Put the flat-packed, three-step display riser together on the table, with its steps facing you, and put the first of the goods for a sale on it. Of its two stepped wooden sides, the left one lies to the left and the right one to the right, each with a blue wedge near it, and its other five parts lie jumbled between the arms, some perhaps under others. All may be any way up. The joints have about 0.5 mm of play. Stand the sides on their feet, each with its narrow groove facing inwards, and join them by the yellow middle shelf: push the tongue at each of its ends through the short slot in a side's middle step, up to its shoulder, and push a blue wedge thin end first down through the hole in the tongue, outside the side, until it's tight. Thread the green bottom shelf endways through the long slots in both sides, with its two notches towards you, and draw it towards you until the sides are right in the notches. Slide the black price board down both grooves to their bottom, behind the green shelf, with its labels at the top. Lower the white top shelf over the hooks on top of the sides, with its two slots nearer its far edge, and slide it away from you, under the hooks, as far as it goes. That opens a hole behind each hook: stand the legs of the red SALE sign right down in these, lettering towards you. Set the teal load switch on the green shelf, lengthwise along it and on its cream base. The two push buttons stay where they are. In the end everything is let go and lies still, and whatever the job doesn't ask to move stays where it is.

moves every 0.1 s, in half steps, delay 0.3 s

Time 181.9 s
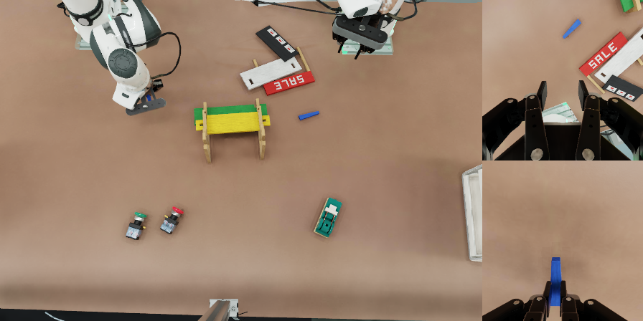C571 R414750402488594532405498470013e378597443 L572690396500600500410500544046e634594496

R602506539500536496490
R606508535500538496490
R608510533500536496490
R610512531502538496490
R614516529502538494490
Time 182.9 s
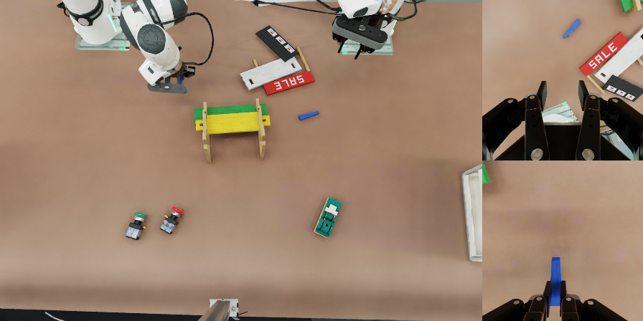C571 R444748418502595533400498510013e383596448 L572690396500600500410500544046e634594496

R618520531504538496490
R606518525504534496490
R606518527502534494490
R606518527502534494490
R588516519504526494490
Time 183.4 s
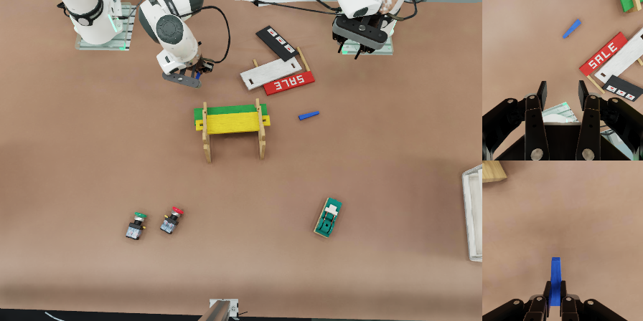C571 R459748424508595531404498529013e388598449 L572690396500600500410500544046e634594496

R582518519504524496490
R578518515504524496490
R566518509504520496490
R554530505504514496490
R540538502504510496490
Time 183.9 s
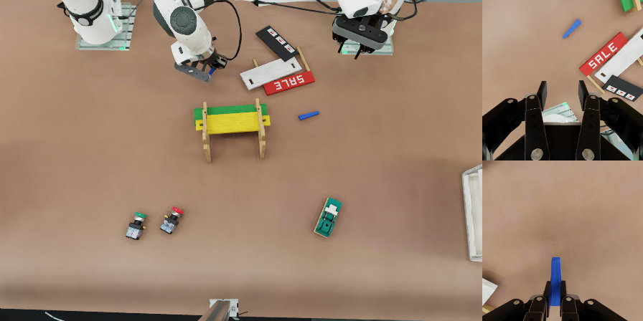C571 R473749430513595529411499545013e393601449 L572690396500600500410500544046e634594496

R534538498504508494490
R530540496504506494490
R532536498504506494490
R532530498504504494490
R532528498504502494490
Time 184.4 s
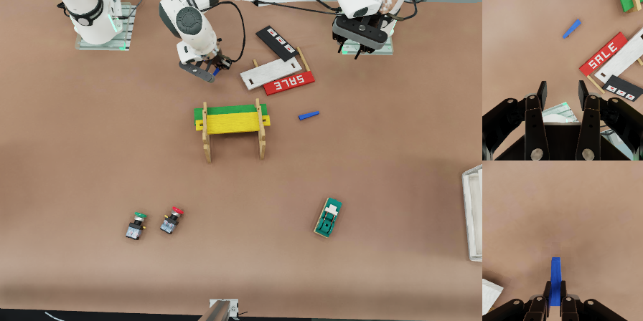C571 R477752431515595528413498550013e397603448 L572690396500600500410500544046e634594496

R530528498502502494490
R530528498502502494490
R530528498502502494490
R530526500504502494490
R530524498504502492490
